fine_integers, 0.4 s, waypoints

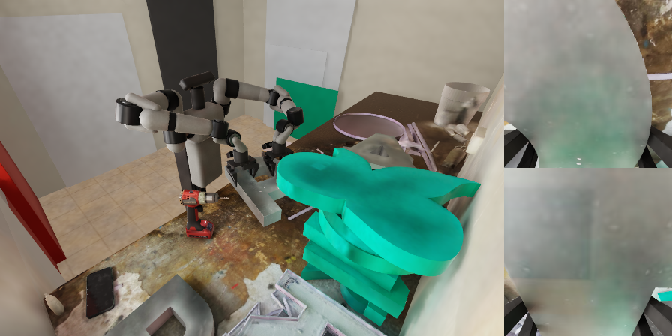R 323 -124 204, 17 -10 -98, 47 89 -1, 70. L 409 20 203, 14 -8 -99, 46 89 -1, 73. Camera 793 -752 804, -47 68 -56, 83 56 0
32327,-12391,20379,7068,28690,-840,6991,40861,2035,20304,7056,29041,-634,7292

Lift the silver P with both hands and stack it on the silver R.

32367,-12371,20371,7233,28651,-948,2892,40867,2044,20305,7000,29057,-651,9000
